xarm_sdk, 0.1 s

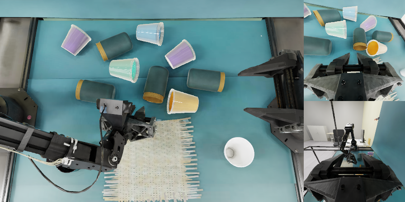R -2 -178 302, 0 100 5, 100 0 2, 64. L 29 45 57, 76 -28 -59, -17 -96 24, 25. Camera -129 4 677, 28 0 -96, 0 -100 0
right.set_servo_cartesian([-1.9, -177.6, 302.4, 19.5, -86.7, -109.4])
right.set_gripper_position(850)
left.set_servo_cartesian([28.8, 44.6, 57.2, 157.7, -50.5, 7.7])
left.set_gripper_position(331)

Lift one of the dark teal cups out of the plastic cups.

right.set_servo_cartesian([-1.7, -177.6, 302.5, 18.4, -86.6, -108.4])
left.set_servo_cartesian([29.2, 43.2, 56.6, 157.5, -50.3, 7.8])
left.set_gripper_position(327)
